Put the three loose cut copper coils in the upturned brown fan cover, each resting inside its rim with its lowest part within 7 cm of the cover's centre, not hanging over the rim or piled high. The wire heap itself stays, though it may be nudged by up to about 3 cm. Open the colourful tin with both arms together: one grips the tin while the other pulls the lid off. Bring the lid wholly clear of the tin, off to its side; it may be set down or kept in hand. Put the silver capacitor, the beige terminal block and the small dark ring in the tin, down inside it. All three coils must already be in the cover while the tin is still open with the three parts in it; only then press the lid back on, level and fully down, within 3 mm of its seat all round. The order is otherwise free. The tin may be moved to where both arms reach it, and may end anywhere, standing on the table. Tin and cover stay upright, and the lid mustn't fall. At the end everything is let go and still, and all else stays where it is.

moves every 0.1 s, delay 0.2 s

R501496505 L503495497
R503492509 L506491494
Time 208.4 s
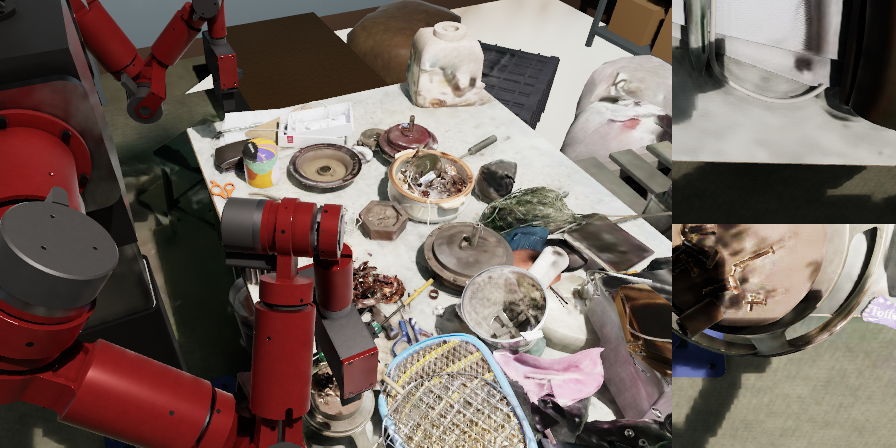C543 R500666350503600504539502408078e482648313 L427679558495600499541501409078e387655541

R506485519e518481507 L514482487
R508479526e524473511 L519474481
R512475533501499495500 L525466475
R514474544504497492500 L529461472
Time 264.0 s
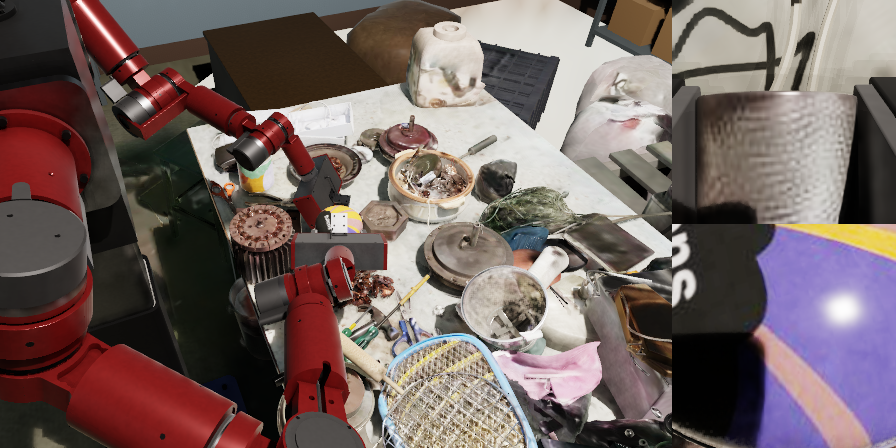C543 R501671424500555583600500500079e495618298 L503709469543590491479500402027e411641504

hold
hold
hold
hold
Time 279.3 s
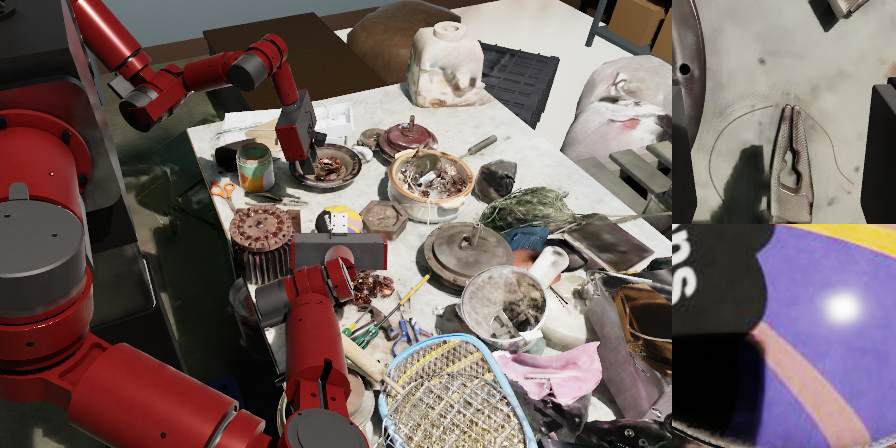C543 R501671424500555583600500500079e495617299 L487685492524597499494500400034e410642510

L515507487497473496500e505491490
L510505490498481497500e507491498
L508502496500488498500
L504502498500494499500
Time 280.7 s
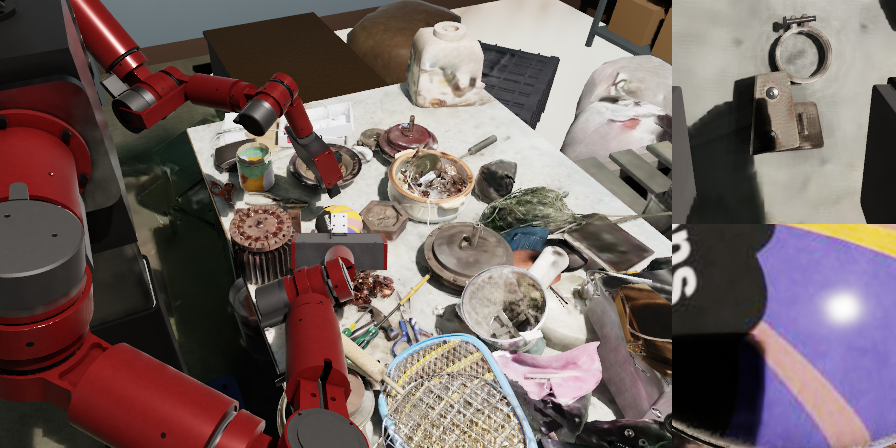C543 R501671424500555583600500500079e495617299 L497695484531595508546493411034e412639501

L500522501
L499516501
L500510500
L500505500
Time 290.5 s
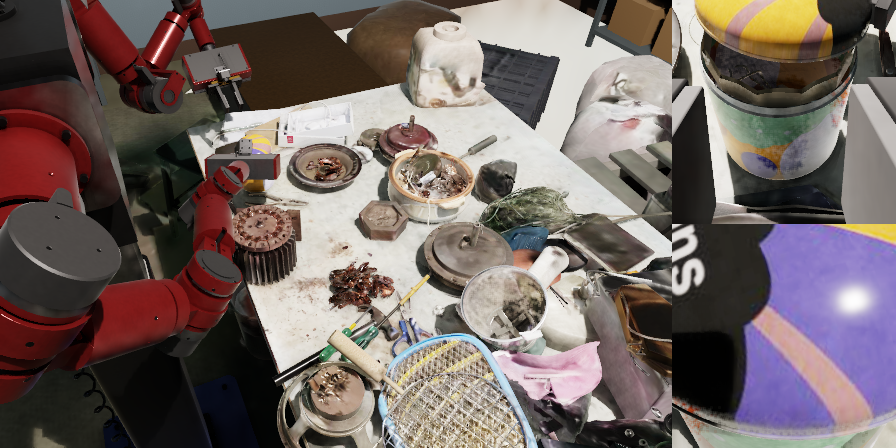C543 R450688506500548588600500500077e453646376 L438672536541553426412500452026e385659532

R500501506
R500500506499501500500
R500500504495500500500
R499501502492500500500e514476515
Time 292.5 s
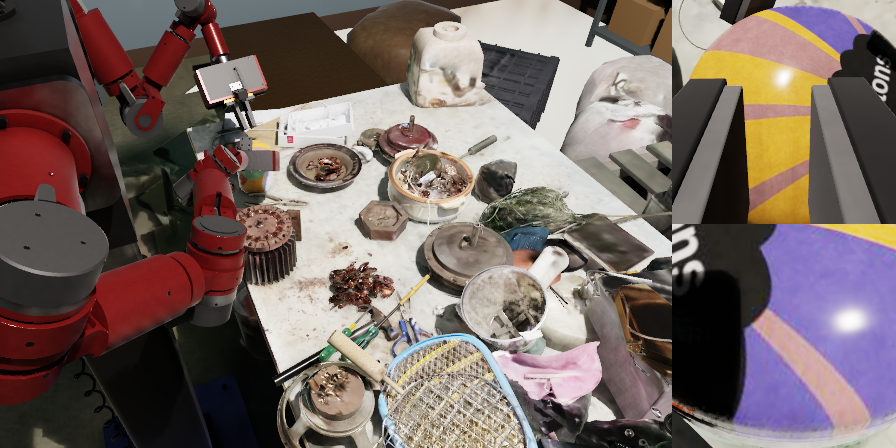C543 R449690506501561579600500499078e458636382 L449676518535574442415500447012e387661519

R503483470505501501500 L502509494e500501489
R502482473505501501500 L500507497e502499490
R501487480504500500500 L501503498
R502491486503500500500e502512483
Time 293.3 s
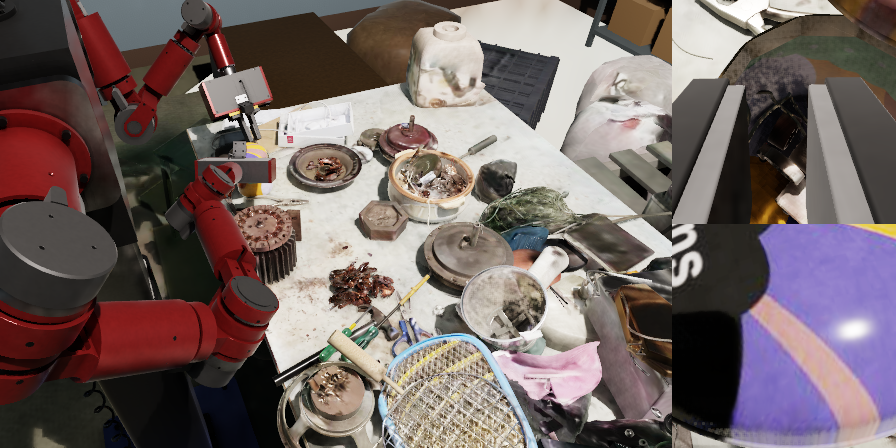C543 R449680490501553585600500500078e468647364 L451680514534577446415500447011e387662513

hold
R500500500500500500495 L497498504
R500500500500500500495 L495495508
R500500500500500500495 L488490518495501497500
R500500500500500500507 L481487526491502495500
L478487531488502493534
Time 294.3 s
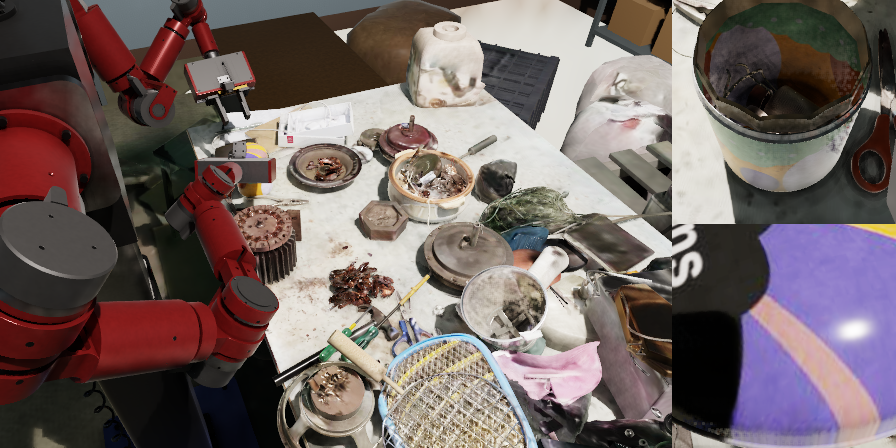C543 R449680490501553585600500499078e468647364 L440673527539559429413499452045e385661524

L499500503
hold
hold
hold
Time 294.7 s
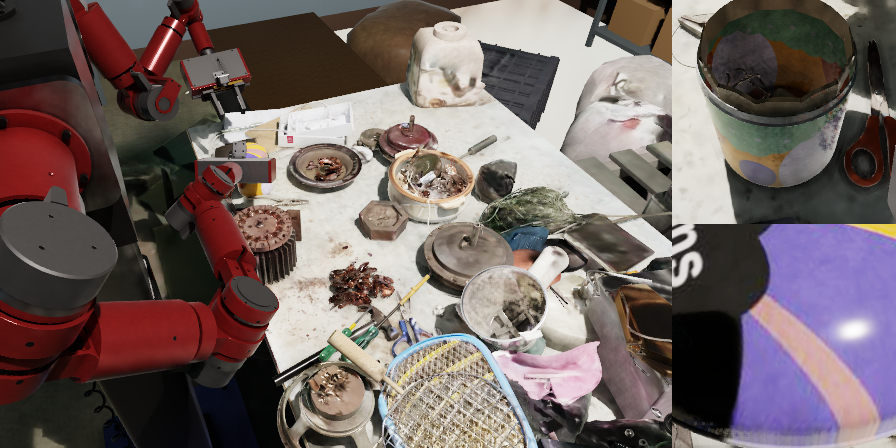C543 R449680490501553585600500499078e467648364 L438672530540553426412500452046e384660527

R500501504502500500500
R500503507504500500500
R499507513507500501500
R499510518509500502500
R498513518509500502500
R498513517508500501500
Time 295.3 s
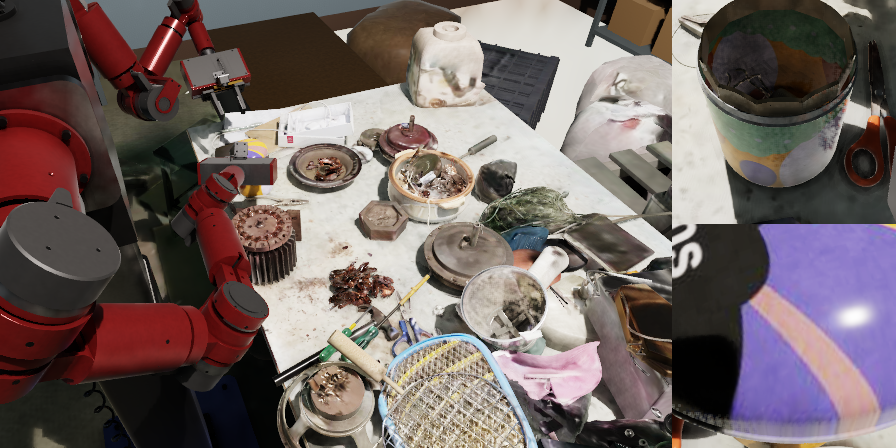C543 R450681494500545589600500500077e462651364 L438672530540553426412500452046e384660527

R498513512505500501500
R498512508
R499509506
R499507506
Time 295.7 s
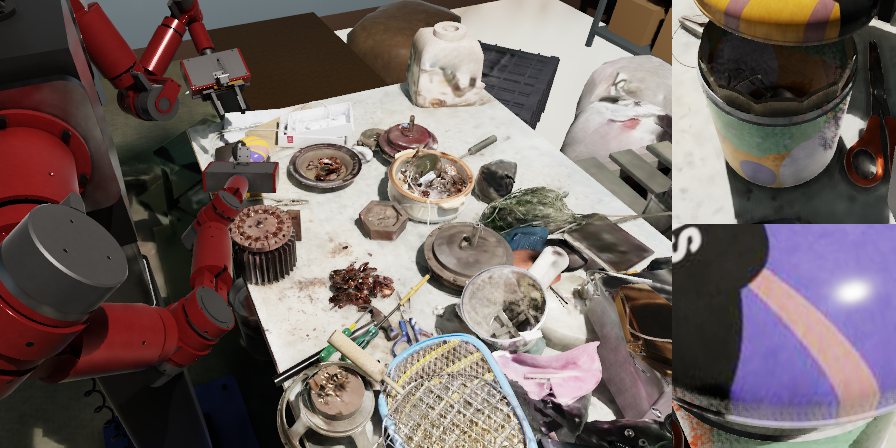C543 R449686500499536593600501500077e450655366 L438672530540553426412500452046e384660527

R499505506
R499503506
R499501506
R499500506
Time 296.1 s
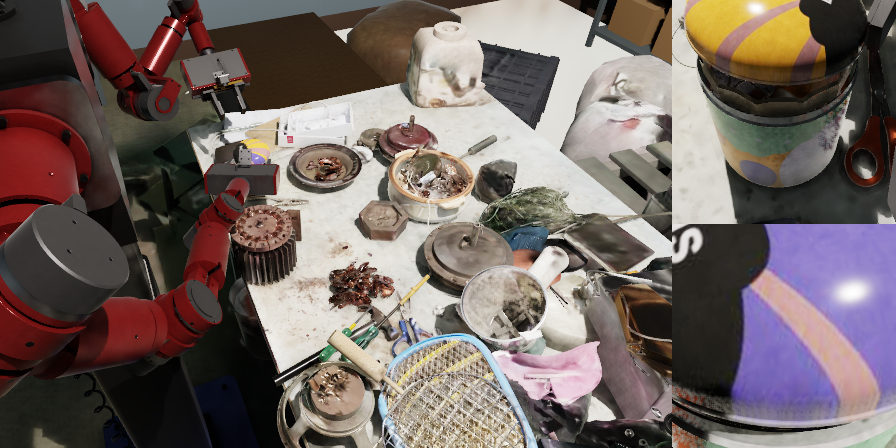C543 R449689503499536593600502500077e446655369 L438672530540553426412500452046e384660527

R499500505497500500500
R499501503494500500500
R501501501492500499500
R501502500492500499500
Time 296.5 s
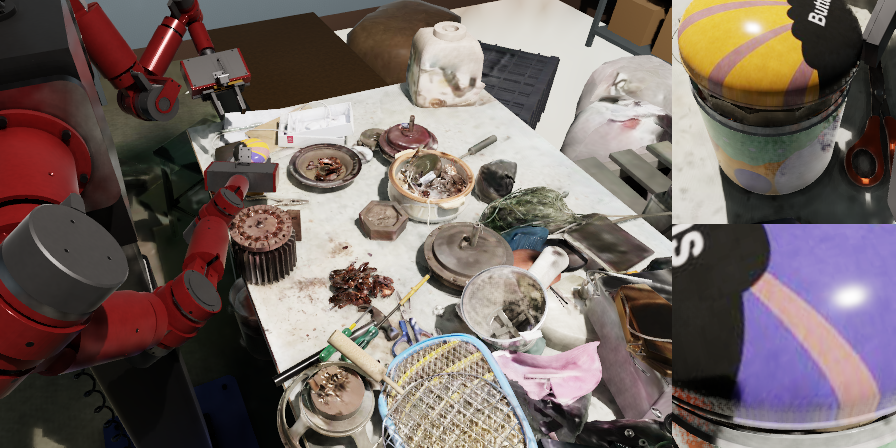C543 R449690505499539592600503500076e447652372 L438672530540553426412500452046e384660527

R501501499495499499500
R501501499
R501502499
R500502500
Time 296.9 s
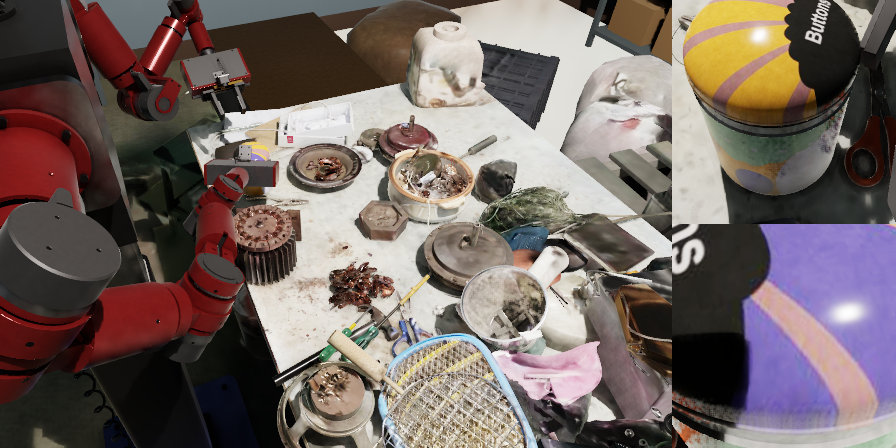C543 R449691505499547588600503499076e454647375 L438672530540553426412500452046e384660527

hold
hold
hold
hold
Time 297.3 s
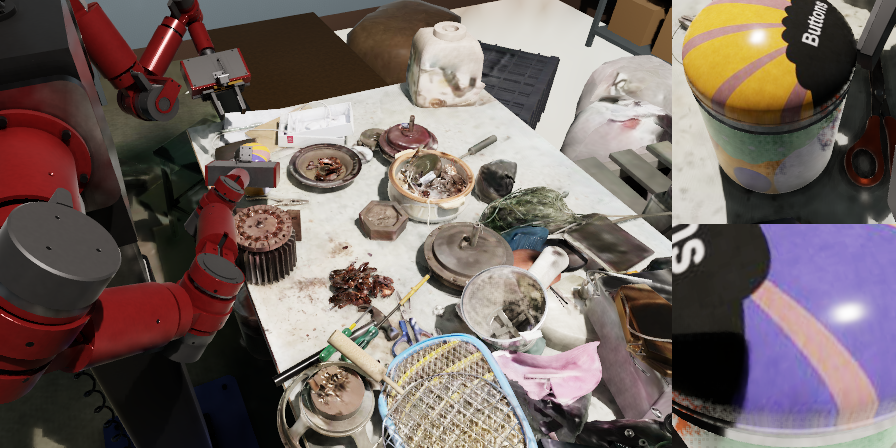C543 R449691504499548588600502500076e455647375 L438672530540553426412500452046e384660527

R500500500499500500514 L502500496501499501495
L505501492503499502495
L511503483506499503494
L515504476508499505494
L518504468510499506494
L521504464511498506494
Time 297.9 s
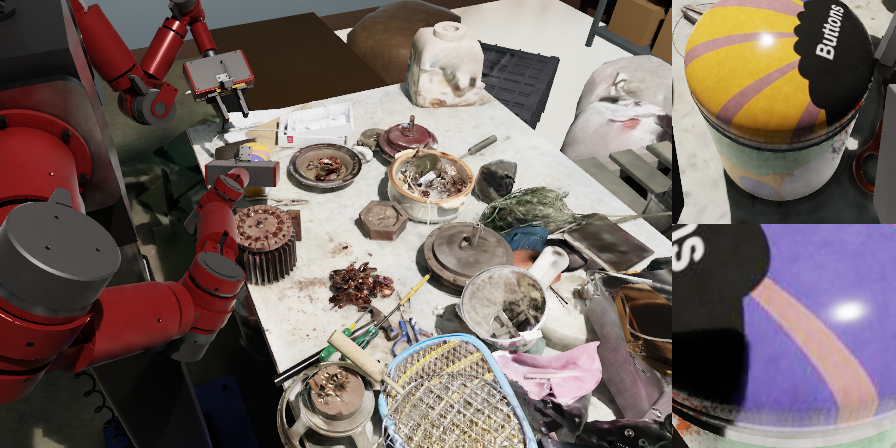C543 R449691505499548588600502500077e455646375 L441673526539560431413500450039e386661522

L518506467510498505494
L515509472508499505494
L509510482505500503494
L505511489503500502494
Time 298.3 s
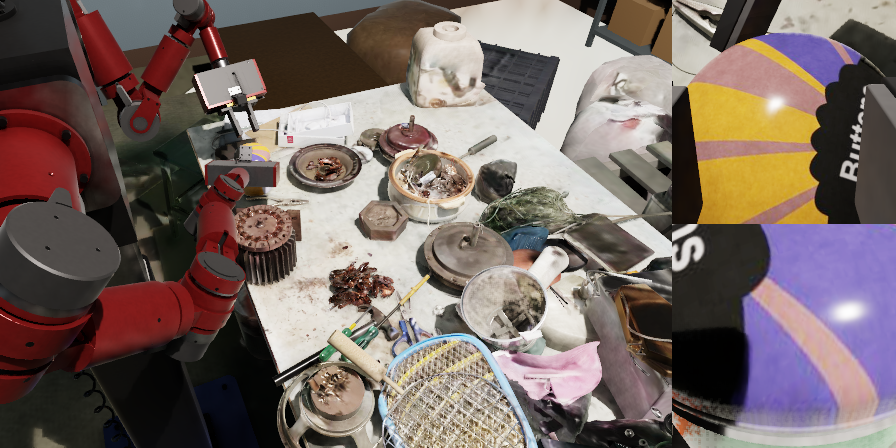C543 R449691504499548588600503500077e455646375 L449676513536574442415500447031e388661512

L502509495501500501494
L500506498500500500494e500499493
L499503500500500500494e502498494
L500501498499500500494
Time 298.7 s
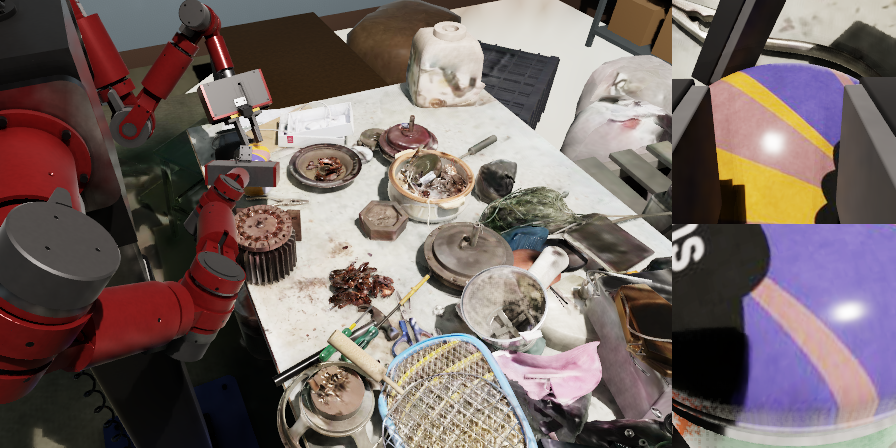C543 R449691504499548588600503500077e455646375 L451679509534577446415500447023e387661509

L500500500500500500494
L500500500500500500494
L500500500500500500495
hold
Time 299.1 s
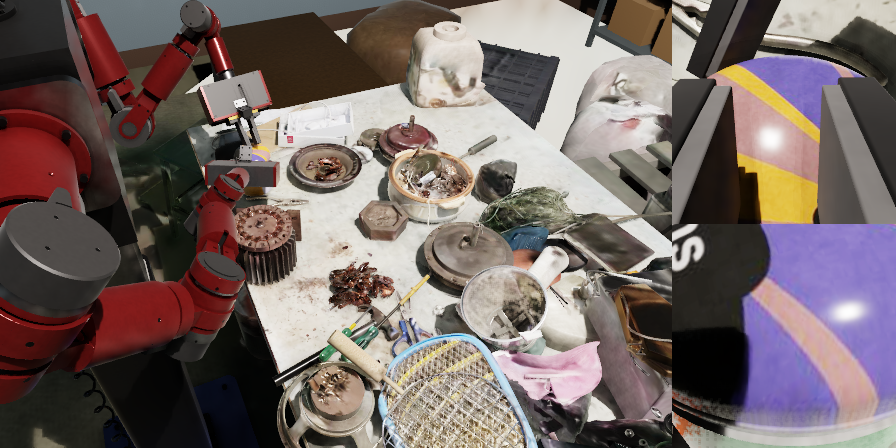C543 R449691504499548588600503500077e455646375 L451680509534577445415500447015e388661507

hold
hold
L500502500
L500503500
L500504500
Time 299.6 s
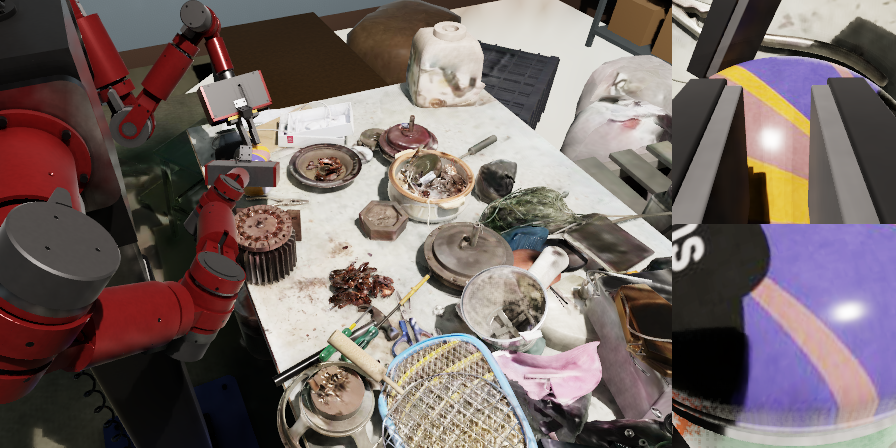C543 R449691504499548588600503500077e455646375 L451680509534577445415500447012e388661507

L500504500
L499503500
L499502500
L500502500
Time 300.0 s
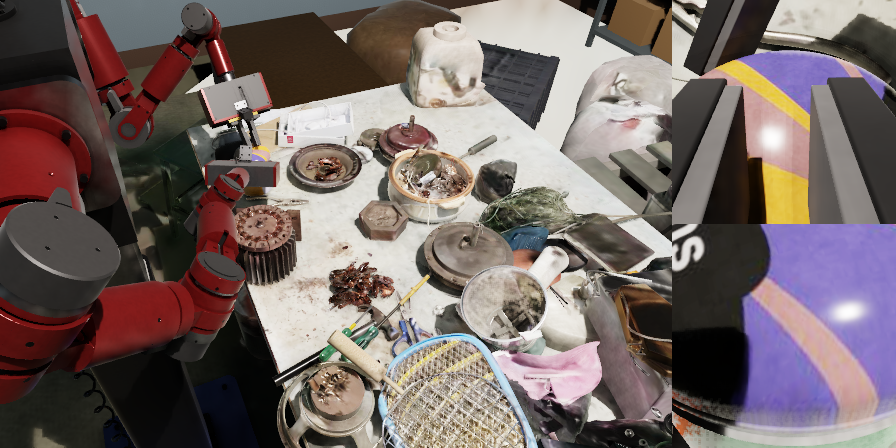C543 R449691504499548588600502500077e455646375 L451681509534576445415500447012e387662507

L500503500
L499503500e502498495
L499502500e502498495
L500501499
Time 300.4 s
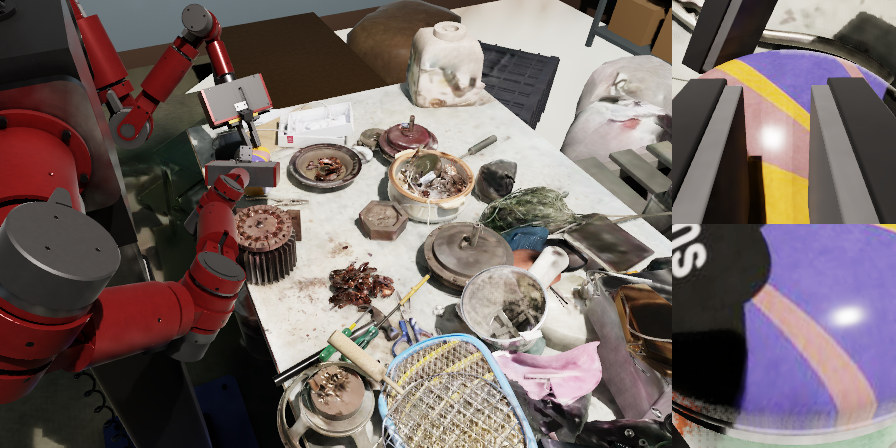C543 R449692504499548587600502500077e455646375 L451682509534577445415500447012e387662507

L500501500
L500502500
L500502500
L500502500
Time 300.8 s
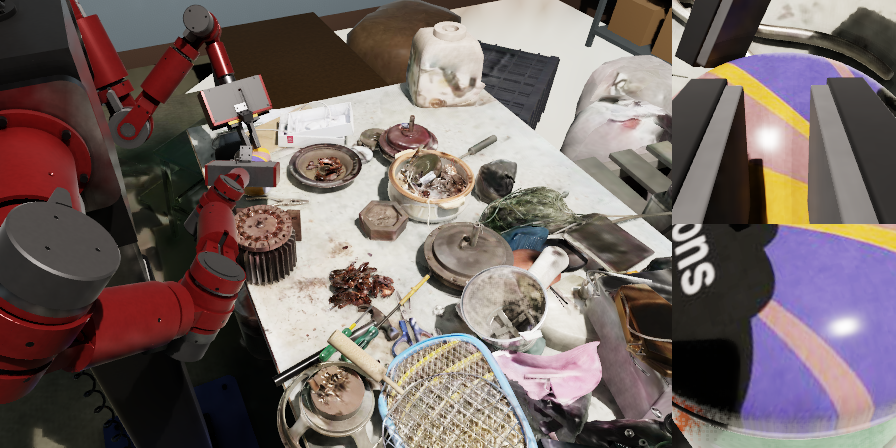C543 R449691504499548587600502500078e455646375 L451683509534577445415500447012e387661506

L500502500
L499502501
L500500500
hold
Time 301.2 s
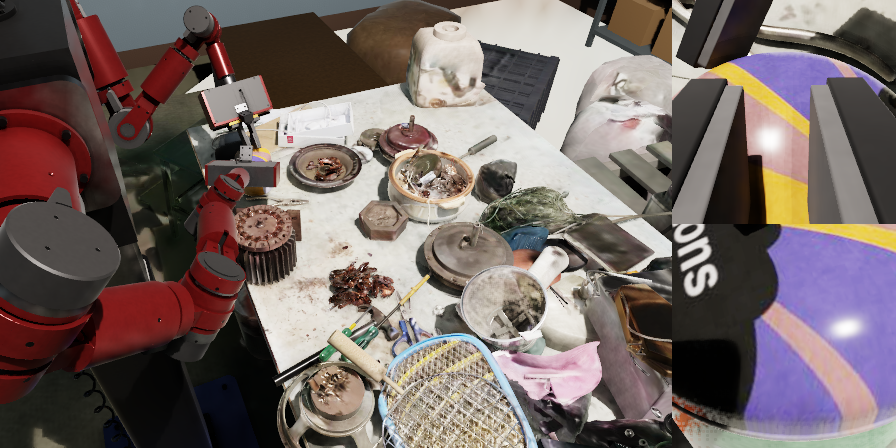C543 R449691504499548587600503499078e455646375 L452683509534576445415500447012e387662506

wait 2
R500499499
R500498497
R500496492
R500493488
R502488479498500499500 L500497500
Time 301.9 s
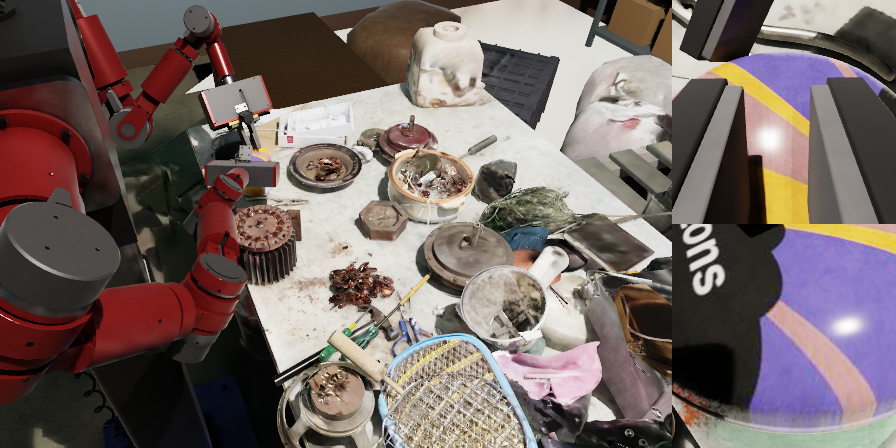C543 R449691503499548588600502500078e457646374 L452683509534576445415500448012e387662506

R502482471497500499500 L500494500
R502480470498500499500 L498489505498500499500
R502481471498500499500 L495486509496500498500
R502486478498500499500 L491486520493500495500
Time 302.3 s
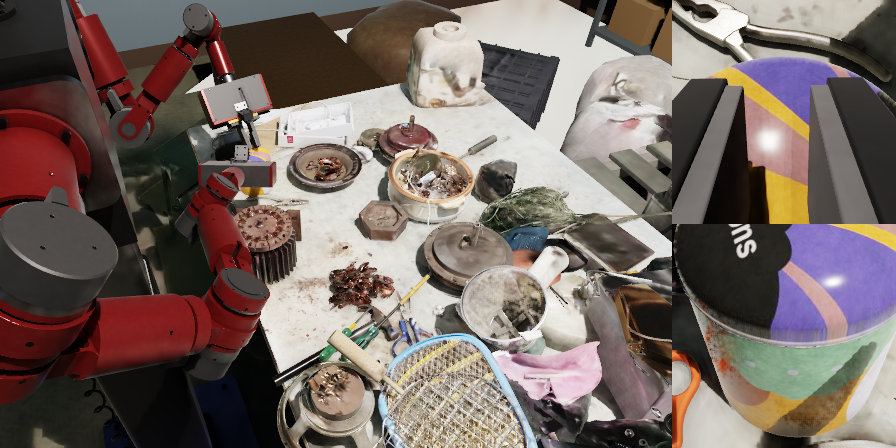C543 R448685494500551586600501500078e465647367 L451681509534576445415500448012e387661507

R502490485 L487488528490501493500
R501495493 L482492536487501492540
R502499498 L479494541485501492540e496498535
L480495540487501493540e495497536
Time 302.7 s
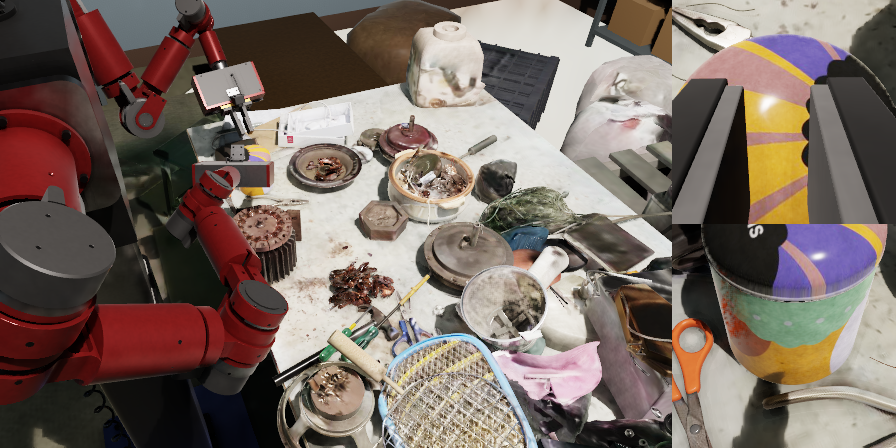C543 R449679486500552585600500500078e471646362 L446676517538565434414500450020e388660514

L484495535489501493531
L488498525492500495515
L492499517495500497500
L496499508
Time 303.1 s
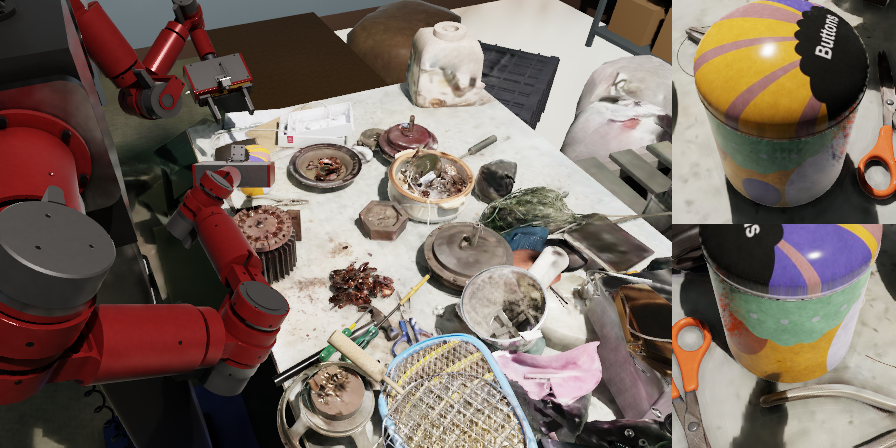C543 R449679486500552585600500500078e472646361 L439674532543547423412500452077e385660526

L499500503
hold
hold
hold
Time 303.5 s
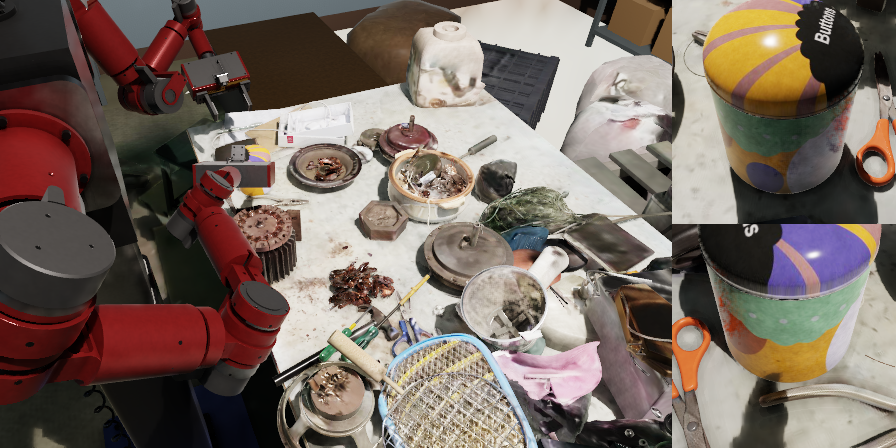C543 R449679486500553585600500500078e472646361 L437674535543544421412500452078e384659530

hold
hold
hold
hold
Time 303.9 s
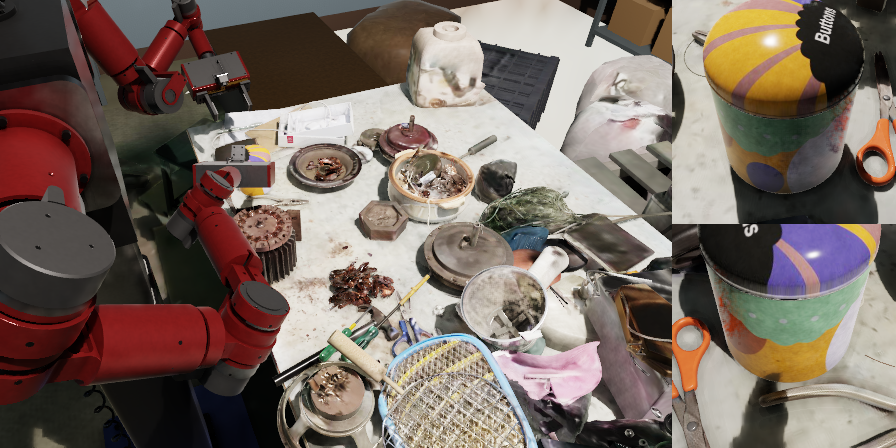C543 R449679486500553585600500500078e472646361 L437674535543544421412500452078e384659530

hold
hold
hold
hold
